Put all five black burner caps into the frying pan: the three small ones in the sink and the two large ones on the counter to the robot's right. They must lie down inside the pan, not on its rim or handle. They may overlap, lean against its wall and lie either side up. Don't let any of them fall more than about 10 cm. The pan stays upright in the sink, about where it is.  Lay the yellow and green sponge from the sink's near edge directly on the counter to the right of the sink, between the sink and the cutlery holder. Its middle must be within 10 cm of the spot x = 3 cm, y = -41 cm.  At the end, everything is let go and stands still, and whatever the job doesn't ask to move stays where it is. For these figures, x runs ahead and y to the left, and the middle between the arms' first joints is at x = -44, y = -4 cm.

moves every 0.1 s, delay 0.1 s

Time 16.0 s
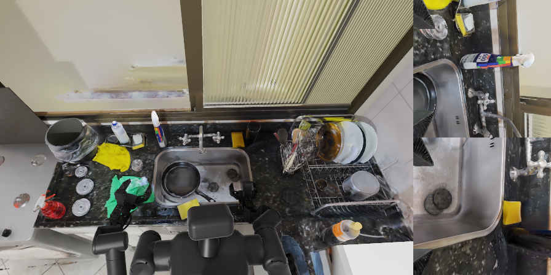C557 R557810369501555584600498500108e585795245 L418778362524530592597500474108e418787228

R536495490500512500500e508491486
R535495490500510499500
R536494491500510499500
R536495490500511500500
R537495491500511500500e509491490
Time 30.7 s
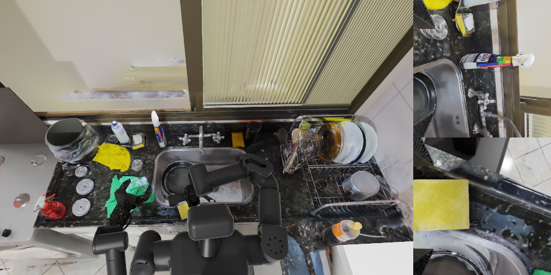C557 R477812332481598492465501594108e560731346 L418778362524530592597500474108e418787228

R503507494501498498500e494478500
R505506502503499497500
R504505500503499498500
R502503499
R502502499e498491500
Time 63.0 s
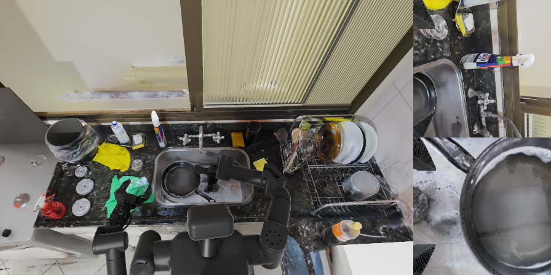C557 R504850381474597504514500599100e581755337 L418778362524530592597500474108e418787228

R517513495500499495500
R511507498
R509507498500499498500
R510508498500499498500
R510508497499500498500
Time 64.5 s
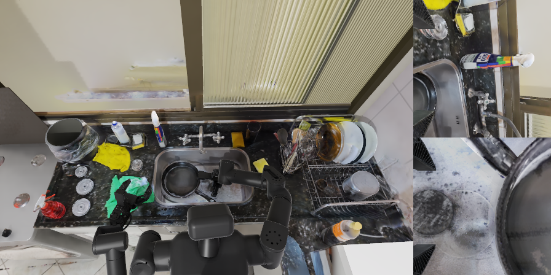C557 R513857377483598502512500599100e582756337 L418778362524530592597500474108e418787228

R499502502500500500460
R498502501500500500460
R499501500500500500470
R500499500501500500481
R501499500500500500481
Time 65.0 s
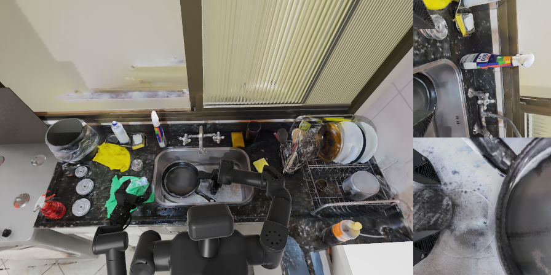C557 R512858378483598502512500599068e582756337 L418778362524530592597500474108e418787228

R499496500500500501481
R497493501
R493485502501501503490
R490479502501501504490
R487473504501501505490
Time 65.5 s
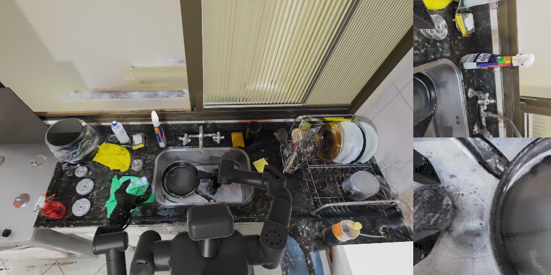C557 R510853377480598502512500599068e583755337 L418778362524530592597500474108e418787228

R483470504501501505490
R480470505501501506490
R478471504501501506490
R476474504502501506490
R472476504502501506490
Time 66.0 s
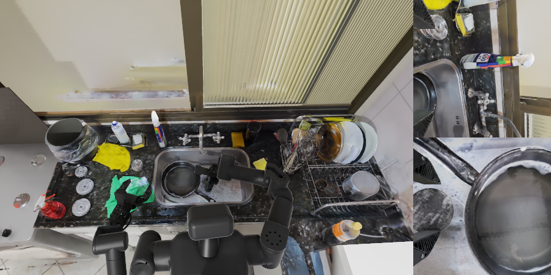C557 R501840378471596504514500599068e583753337 L418778362524530592597500474108e418787228

R469482502502501506490
R468486501502501506490
R467492500501501506490
R466495501501502506490
R466501500501502505490
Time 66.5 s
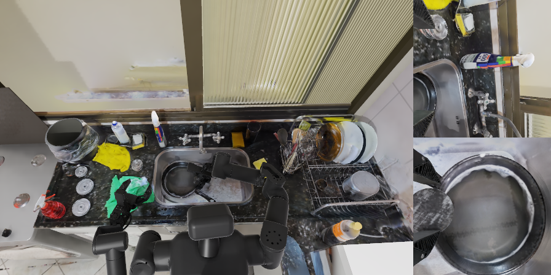C557 R485834380462592508517498599068e576756338 L418778362524530592597500474108e418787228

R466505499501502505490
R467510500501502505490
R468513500501502505490
R481508499
R485509499
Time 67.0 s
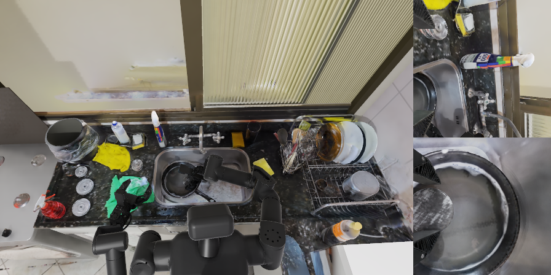C557 R470838379455589511520498598068e568762337 L418778362524530592597500474108e418787228

R484510503500501502490
R482512500499501503490
R491508500
R493506500
R491506501
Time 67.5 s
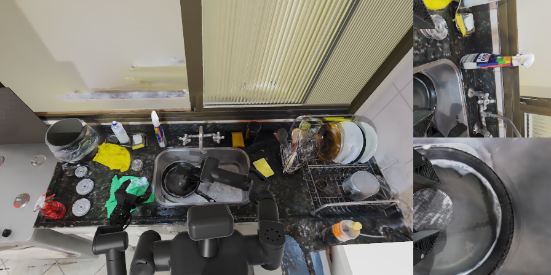C557 R465842381453588512521499598068e563764337 L418778362524530592597500474108e418787228

R491507500499500501490
R493506500
R495505501
R493504500500500502490
R493504501
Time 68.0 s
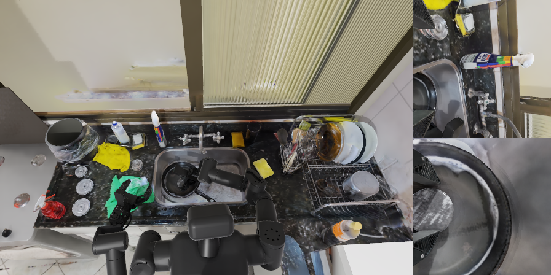C557 R461845381452587511521499598068e560765336 L418778362524530592597500474108e418787228

R495505500
R497502500
hold
hold
hold
R500498500500500500533
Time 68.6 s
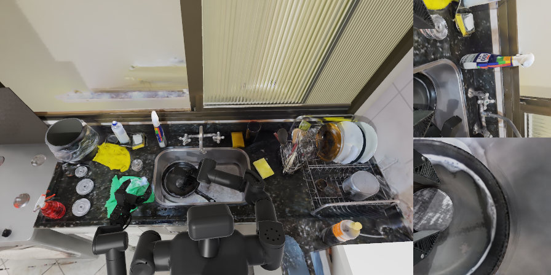C557 R460846381452587511522500598068e559766336 L418778362524530592597500474108e418787228

R502496499500500500533
R506485496500500500529
R510475495500500500513
R511468496
R511468496
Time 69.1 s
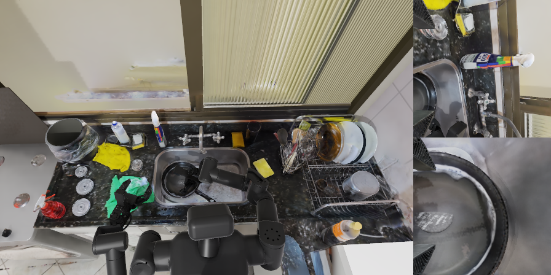C557 R463839378452587510521501598101e563764337 L418778362524530592597500474108e418787228

R511468495
R511469494
R511469495
R512469495
R512468495
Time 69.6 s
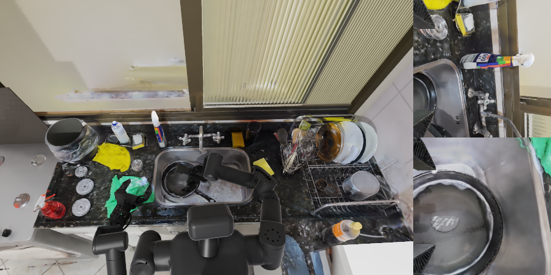C557 R469824374452587510521501598101e570760338 L418778362524530592597500474108e418787228

R511468495
R506480498e508487504
R502492501e506489504
R503500503
R502500502
